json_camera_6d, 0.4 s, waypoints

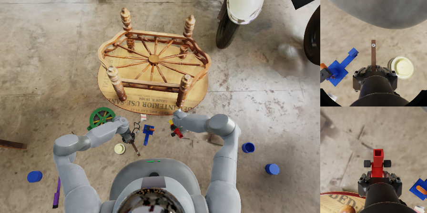R 118 168 1433, -3 31 95, -90 40 -16, 44. L -206 267 1390, 11 51 85, -86 48 -18, 18. Camera 1426, 2 -31 -95
{"right": {"position": [0.118, 0.168, 1.433], "rotation": [0.433, 0.861, -0.266, -0.901, 0.405, -0.155], "gripper": 0.044}, "left": {"position": [-0.206, 0.267, 1.390], "rotation": [0.503, 0.708, -0.495, -0.857, 0.485, -0.177], "gripper": 0.018}}

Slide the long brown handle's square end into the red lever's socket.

{"right": {"position": [0.119, 0.160, 1.400], "rotation": [0.422, 0.864, -0.274, -0.906, 0.389, -0.166], "gripper": 0.033}, "left": {"position": [-0.205, 0.267, 1.390], "rotation": [0.503, 0.708, -0.495, -0.856, 0.485, -0.177], "gripper": 0.008}}
